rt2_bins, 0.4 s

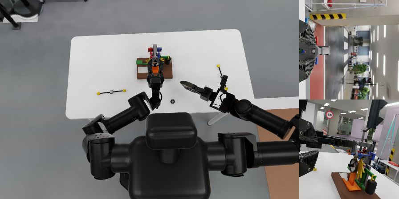R 389 -117 219, 51 85 -16, 9 -23 -97, 17. L 541 22 212, 100 -2 -2, -2 -100 1, 26. Camera -24 57 1250, 30 0 -95, -2 -100 -1

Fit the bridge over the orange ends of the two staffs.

0 128 128 128 128 128 128 208 124 128 126 128 128 128 255
